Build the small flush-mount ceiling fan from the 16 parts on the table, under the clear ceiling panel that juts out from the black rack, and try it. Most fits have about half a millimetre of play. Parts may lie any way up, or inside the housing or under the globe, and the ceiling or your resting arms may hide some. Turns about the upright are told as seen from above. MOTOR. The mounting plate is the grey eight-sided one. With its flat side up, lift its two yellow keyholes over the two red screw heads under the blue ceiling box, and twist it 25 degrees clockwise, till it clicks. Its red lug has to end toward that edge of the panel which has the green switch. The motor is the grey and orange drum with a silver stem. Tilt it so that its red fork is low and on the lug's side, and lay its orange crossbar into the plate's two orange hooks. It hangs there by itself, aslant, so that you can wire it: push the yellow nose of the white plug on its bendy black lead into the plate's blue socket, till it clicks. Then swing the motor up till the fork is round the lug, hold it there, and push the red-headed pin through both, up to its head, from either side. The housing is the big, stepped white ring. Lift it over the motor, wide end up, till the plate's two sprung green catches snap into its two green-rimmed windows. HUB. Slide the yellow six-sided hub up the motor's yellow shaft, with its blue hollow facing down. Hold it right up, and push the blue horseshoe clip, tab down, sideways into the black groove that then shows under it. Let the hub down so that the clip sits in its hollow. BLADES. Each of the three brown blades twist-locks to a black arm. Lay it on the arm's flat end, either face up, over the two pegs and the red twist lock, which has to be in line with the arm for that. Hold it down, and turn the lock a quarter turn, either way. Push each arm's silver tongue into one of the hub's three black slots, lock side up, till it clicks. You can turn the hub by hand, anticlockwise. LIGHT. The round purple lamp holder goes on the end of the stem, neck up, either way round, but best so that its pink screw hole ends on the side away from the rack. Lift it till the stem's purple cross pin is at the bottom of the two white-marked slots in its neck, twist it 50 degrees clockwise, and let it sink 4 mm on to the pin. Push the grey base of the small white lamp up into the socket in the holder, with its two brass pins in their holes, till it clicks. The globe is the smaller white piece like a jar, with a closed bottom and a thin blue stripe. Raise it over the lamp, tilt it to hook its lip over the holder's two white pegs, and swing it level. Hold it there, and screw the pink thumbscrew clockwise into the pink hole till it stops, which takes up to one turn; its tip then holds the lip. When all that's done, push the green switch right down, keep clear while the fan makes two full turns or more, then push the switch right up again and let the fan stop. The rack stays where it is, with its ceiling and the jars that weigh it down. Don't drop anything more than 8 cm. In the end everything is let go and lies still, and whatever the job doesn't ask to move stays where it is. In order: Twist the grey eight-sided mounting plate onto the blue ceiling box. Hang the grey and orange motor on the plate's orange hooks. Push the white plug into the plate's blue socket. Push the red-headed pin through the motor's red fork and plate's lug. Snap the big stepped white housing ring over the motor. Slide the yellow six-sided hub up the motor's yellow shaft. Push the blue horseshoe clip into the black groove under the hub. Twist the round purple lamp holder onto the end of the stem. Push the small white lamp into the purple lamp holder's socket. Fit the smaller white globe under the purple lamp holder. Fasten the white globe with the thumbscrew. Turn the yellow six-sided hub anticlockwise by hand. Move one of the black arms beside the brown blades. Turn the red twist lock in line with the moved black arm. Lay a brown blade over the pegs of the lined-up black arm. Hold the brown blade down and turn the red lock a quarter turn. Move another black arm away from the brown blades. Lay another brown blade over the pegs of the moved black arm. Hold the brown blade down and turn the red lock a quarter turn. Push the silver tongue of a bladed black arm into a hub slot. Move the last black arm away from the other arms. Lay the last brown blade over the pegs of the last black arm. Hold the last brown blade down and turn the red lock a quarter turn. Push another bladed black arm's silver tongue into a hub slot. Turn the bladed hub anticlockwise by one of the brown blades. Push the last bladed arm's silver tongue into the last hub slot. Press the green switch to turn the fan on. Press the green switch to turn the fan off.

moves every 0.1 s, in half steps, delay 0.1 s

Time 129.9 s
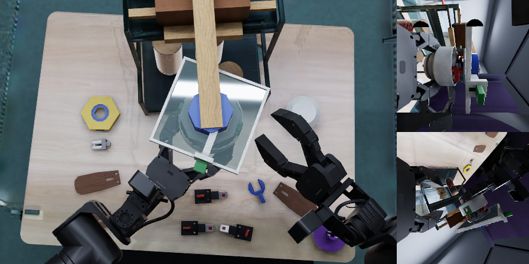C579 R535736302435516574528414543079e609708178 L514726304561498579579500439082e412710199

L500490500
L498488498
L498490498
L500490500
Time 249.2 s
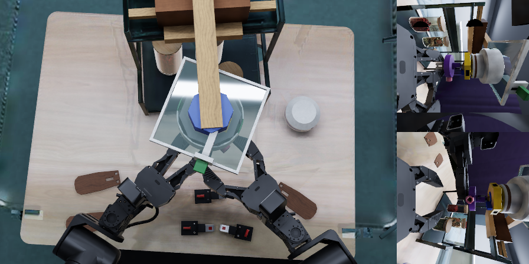C579 R510771296434521572574500567079e589717183 L509750299570498571571500430025e426717193

hold
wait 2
L502504500
L502508500
L500512500502500500490
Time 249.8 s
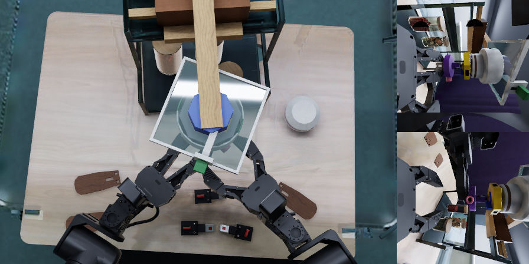C579 R510771296434521572574500567079e589717183 L509750299570498571571500430025e426717193

L500512500
L500512500502500498490
L500508500
L500506502
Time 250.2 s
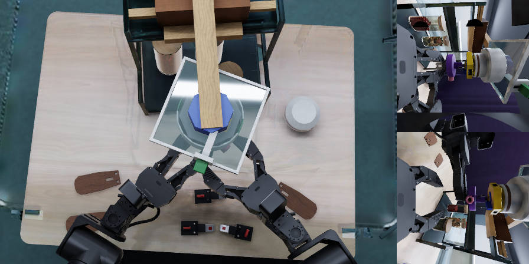C579 R510771296434521572574500567079e589717183 L510752299571496571571501429025e428718194

hold
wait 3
L498496500
L498492500
L498488500
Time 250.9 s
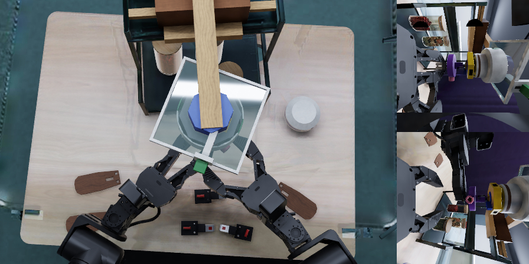C579 R510771296434521572574500567079e589717183 L510752299571496571571500429025e429719195

L498492500
L496490500
L496490500
L496488502
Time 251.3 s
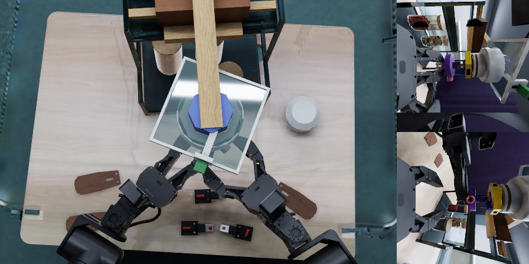C579 R510771296434521572574500567079e589717183 L510750299571496571571500429025e428718194

L496490502
L496490502
L496490500
L496486500
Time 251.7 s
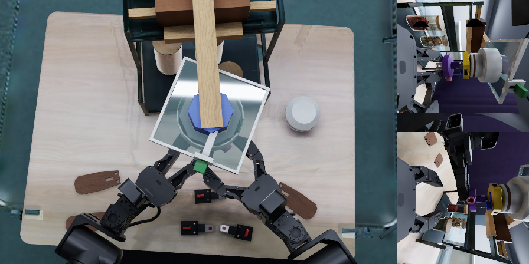C579 R510771296434521572574500567079e589717183 L510748299571496571571500429025e427717193

L496490500
L496488502
L496484502
L496484502
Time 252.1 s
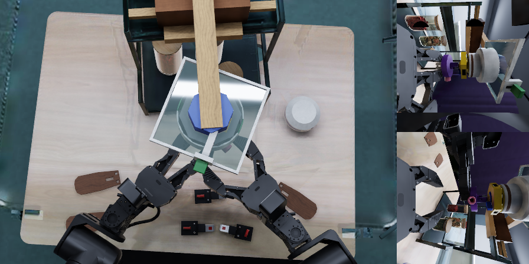C579 R510771296434521572574500567079e589717183 L510747299571496571571500429025e426717193

L498484502
L498486504
L496486504
L496486504
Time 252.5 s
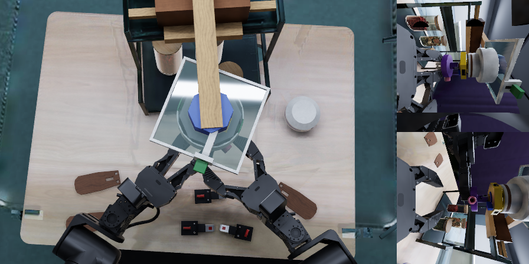C579 R510771296434521572574500567079e589717183 L510747299571497571571500429025e425716192

L496486504
L498486502
L498486502
L498488504
L498488504
L498488504
L498494504
L498498504
L500502504
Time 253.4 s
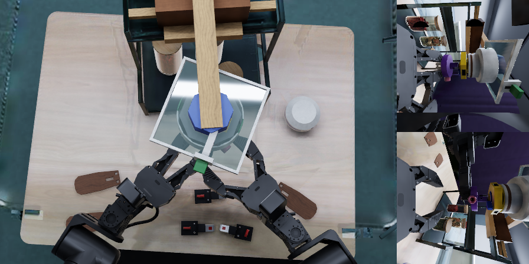C579 R510771296434521572574500567079e589717183 L510747299571497571571500429025e425716192

L500506502
L502508500
L502512498
L502512498
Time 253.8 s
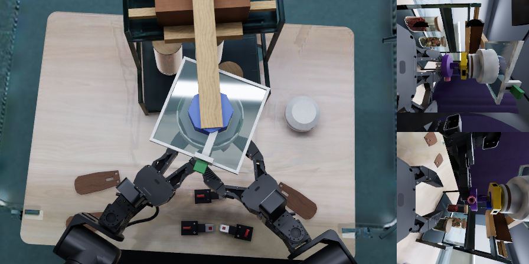C579 R510771296434521572574500567079e589717183 L509747299570495571571500430025e426717193

L502510498
L502510498
L502510498
L502510498
L502508496
L502508496
L502508498
L502508498
L502508498
L502506498
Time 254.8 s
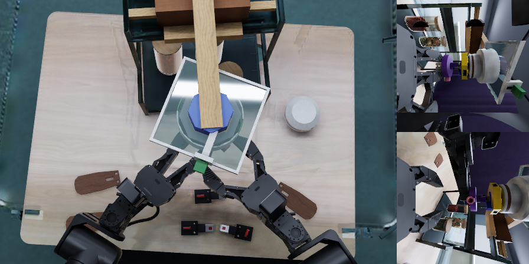C579 R510771296434521572574500567079e589717183 L509748299570495571571500430025e427717194

L500506498
L500504498
L500504498
L500504498
L500504498
L500504498
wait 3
L500504500
L500506500
L500506500
L500506500
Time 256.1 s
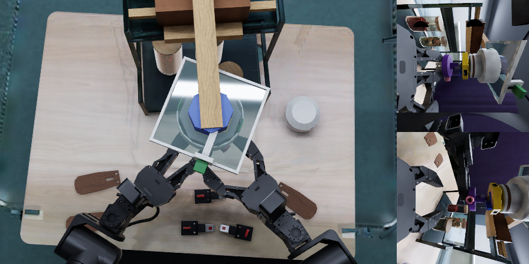C579 R510771296434521572574500567079e589717183 L509748299570495571571500430025e427717193

L500506500
L500506500
L500504500
L502504498
hold
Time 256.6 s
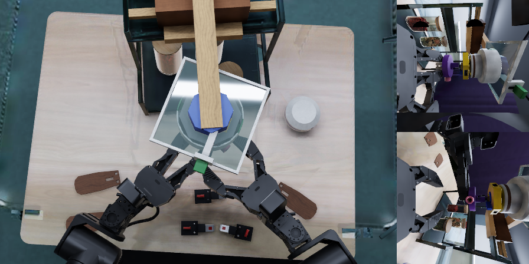C579 R510771296434521572574500567079e589717183 L509749299570496571571501430025e427718194

hold
hold
L500504500
L500506500
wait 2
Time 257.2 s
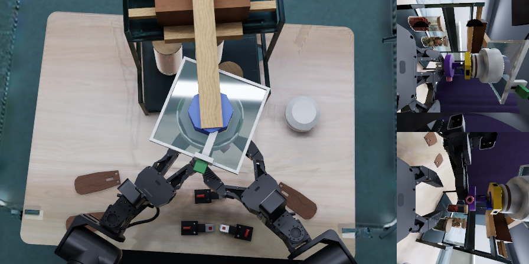C579 R510771296434521572574500567080e589717183 L509750299570496571571500430025e427718194

L500496502
L500496502
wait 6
L500504500
L500508500
L500512500
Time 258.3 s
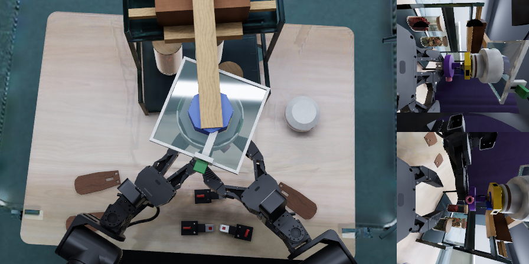C579 R510771296434521572574500567080e589717183 L509750299570496571571500430025e428718194

L502512500
L502512498
L502506498
hold
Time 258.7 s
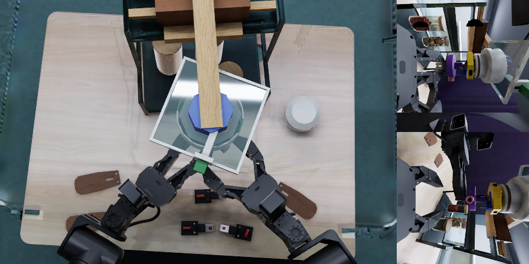C579 R510771296434521572574500567080e589717183 L510752299570496571571500430025e429719195

hold
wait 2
L500496500
L500492500
L498490500
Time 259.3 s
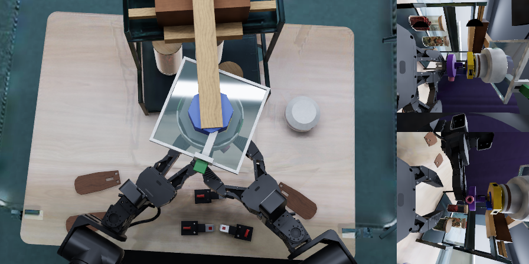C579 R510771296434521572574500567080e589717183 L510752299570496571571500429025e429719194

L496494500
L496492500
L496490502
L496488502
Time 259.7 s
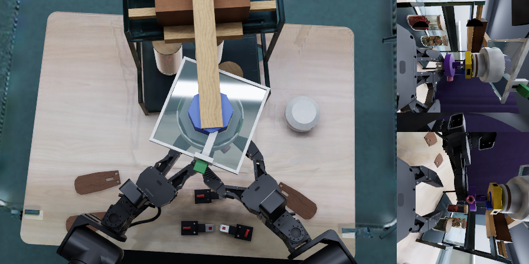C579 R510771296434521572574500567080e589717183 L510750299571496571571500429025e428718194

L496490502
L496492500
L494490500
L494488502
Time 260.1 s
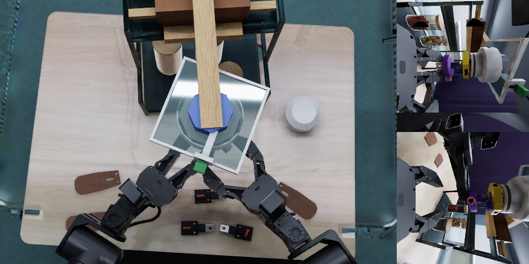C579 R510771296434521572574500567080e589717183 L510748299571496571571500429025e427717193

L496490502
L496488502
L496484502
L496484502
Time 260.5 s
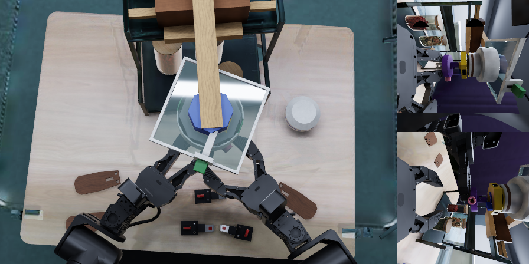C579 R510771296434521572574500567080e589717183 L510747299571496571571500429025e426717193

L496484502
L496486502
L496486504
L498486504
